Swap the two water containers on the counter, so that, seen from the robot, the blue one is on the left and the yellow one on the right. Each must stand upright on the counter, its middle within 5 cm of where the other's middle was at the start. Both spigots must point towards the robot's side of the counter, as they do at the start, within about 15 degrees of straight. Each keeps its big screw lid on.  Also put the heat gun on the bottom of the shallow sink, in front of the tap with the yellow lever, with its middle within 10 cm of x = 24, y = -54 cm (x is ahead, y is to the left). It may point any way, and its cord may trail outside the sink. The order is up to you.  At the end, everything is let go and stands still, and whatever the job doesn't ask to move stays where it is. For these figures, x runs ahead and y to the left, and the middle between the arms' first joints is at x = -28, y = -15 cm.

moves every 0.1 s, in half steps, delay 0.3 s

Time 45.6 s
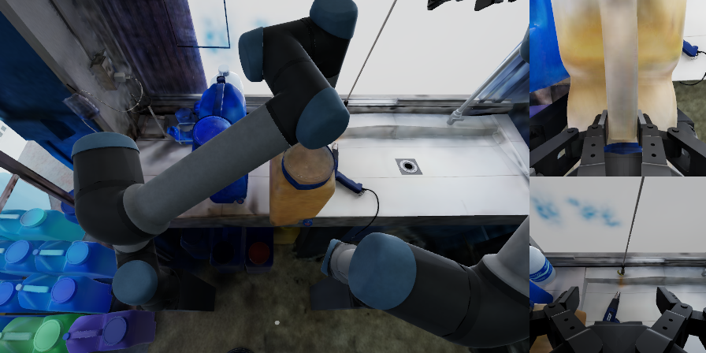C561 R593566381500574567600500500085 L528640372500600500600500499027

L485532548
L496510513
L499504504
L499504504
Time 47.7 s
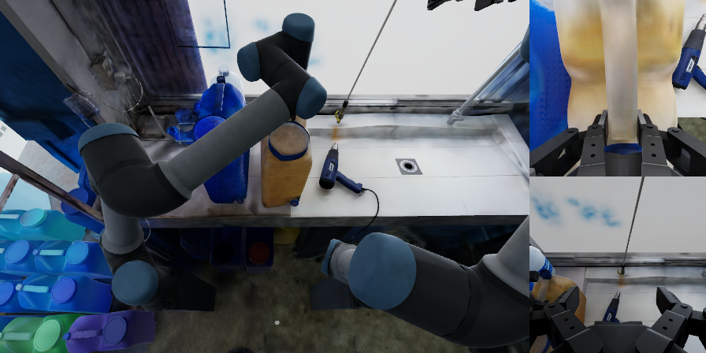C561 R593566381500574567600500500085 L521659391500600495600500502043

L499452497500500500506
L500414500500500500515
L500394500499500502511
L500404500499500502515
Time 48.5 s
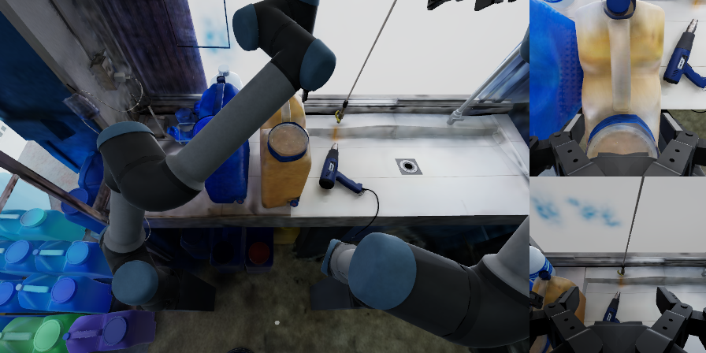C561 R593566381500574567600500500085 L521636391500600495600500502084

L502502501
hold
L500504500
hold
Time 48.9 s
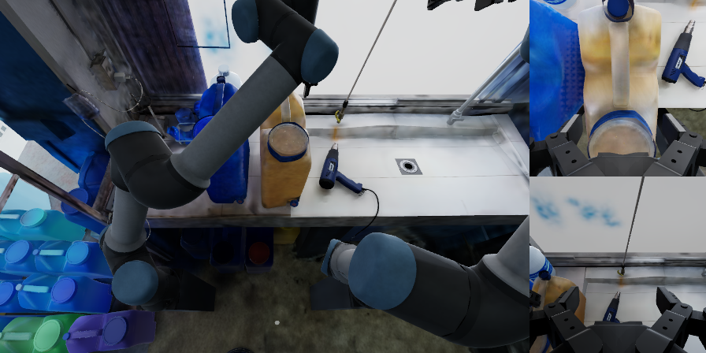C561 R593566381500574567600500500085 L521635391500600495600500502085

hold
hold
hold
hold
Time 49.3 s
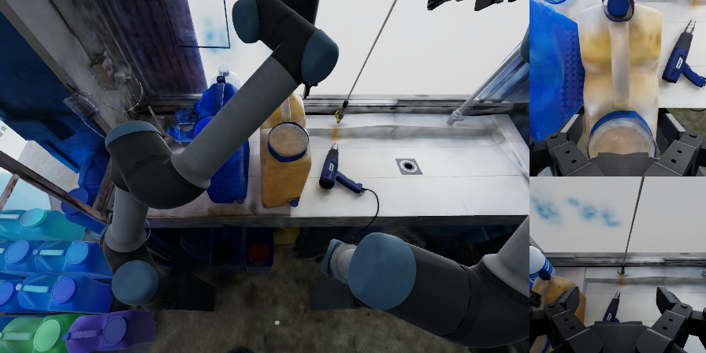C561 R593566381500574567600500500085 L521636391500600495600500502085

hold
hold
hold
hold
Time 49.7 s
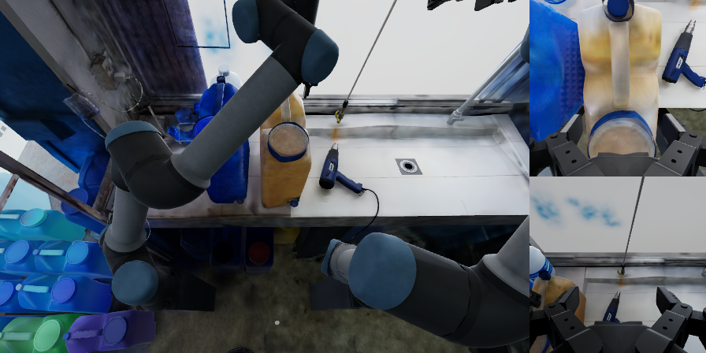C561 R593566381500574567600500500085 L521636391500600495600500502085

hold
hold
hold
hold
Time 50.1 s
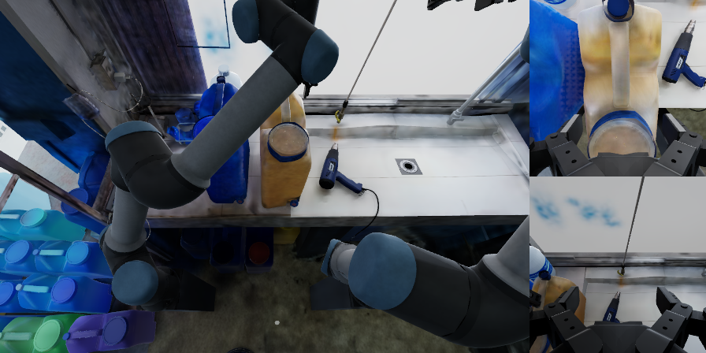C561 R593566381500574567600500500085 L521636391500600495600500502085

hold
hold
hold
hold
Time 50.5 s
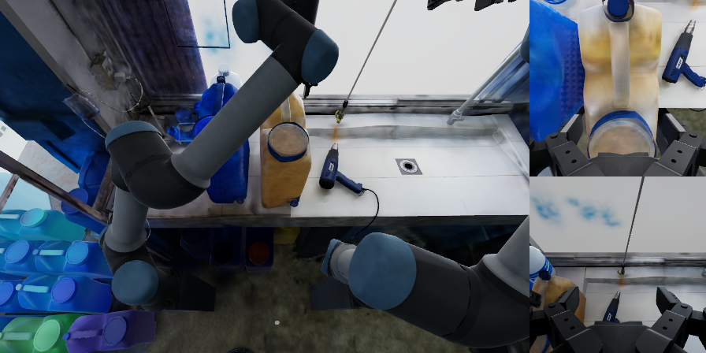C561 R593566381500574567600500500085 L521636391500600495600500502085

done
